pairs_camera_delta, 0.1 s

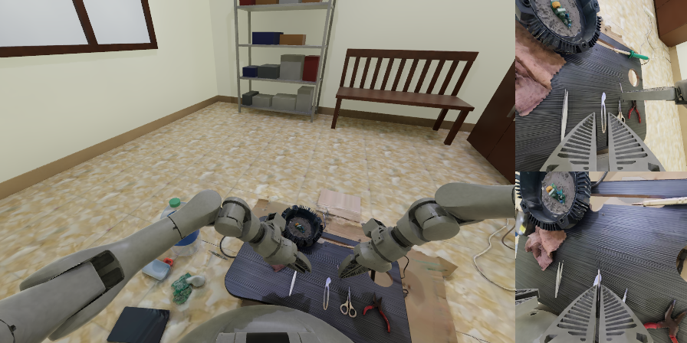R 283 343 695, -40 70 60, 91 40 13, 3. L 155 316 673, 65 61 45, 73 -35 -59, 18. Base. Camera 727, 1 -84 -54

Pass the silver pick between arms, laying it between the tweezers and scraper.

R: position x=-14 y=+5 z=-11 rotation rx=+0.8 ry=+1.2 rz=+4.7 grip=-3 | L: position x=+12 y=+4 z=-2 rotation rx=+0.0 ry=+0.2 rz=-0.4 grip=+1
